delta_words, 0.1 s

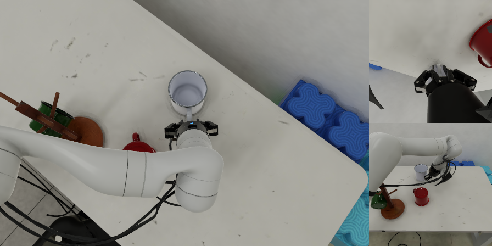R 13 836 205, -2 88 47, -100 0 -6, 40. Camera 885, 0 97 24, 100 0 0

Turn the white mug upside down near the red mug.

R left 1 down 7 away 4 tipaway 0 close 40
